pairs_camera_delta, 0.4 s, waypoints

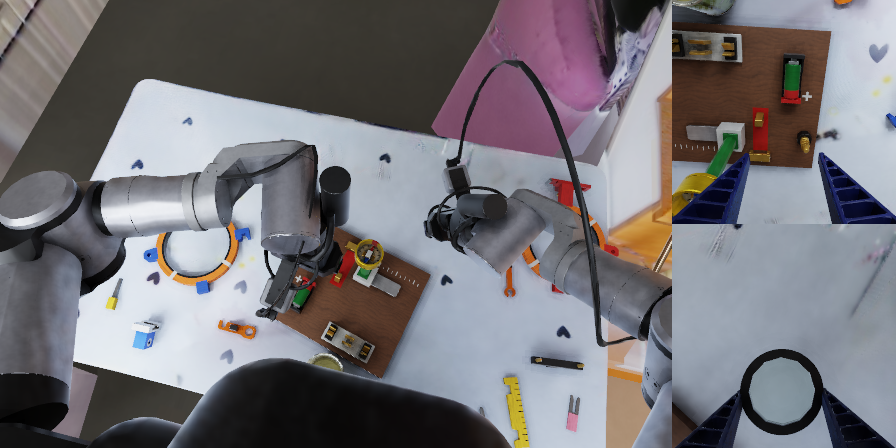R 223 -9 899, -11 -13 98, 97 -21 8, 60. L -49 70 761, -1 41 91, -91 -38 16, 55. Camera 915, 0 -37 -93

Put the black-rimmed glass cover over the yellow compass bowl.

R: position x=-57 y=+2 z=-91 rotation rx=+0.4 ry=+1.5 rz=+3.4 grip=-42 | L: position x=-145 y=+48 z=+18 rotation rx=-4.9 ry=-3.9 rz=-4.3 grip=+1
